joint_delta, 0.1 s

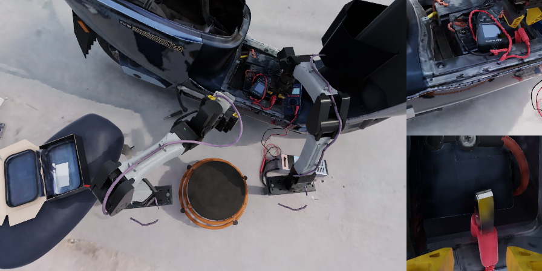R joints 3 118 97 -65 3 32, 409 -298 47, 6 -4 -100, -49 -87 1, 33. L joints -53 79 58 -8 -8 -4, 278 -16 200, 63 -61 -49, -69 -72 1, 90. Camera -84 137 953, 32 -8 -94, -9 -99 6

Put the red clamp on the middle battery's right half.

R495505474518488490501 L500500500500500500499
